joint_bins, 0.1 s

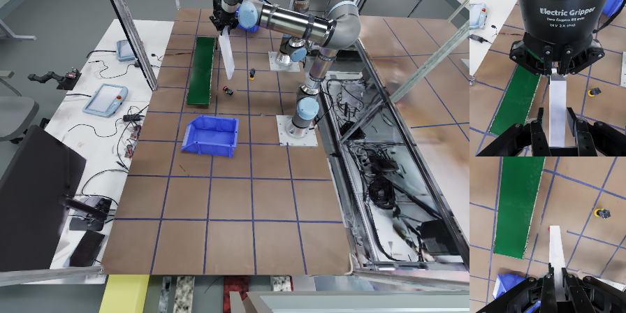R joints 105 -78 69 -80 -78 86, 509 -43 394, -7 22 -97, -95 -31 0, 12. L joints -103 -90 -83 -82 68 58, 488 27 434, 14 -42 -90, -95 -31 0, 39. Camera 446 1133 1019, -3 -48 -88, -100 -1 4

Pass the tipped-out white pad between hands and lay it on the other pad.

128 128 128 128 128 128 1 128 128 132 125 128 128 120
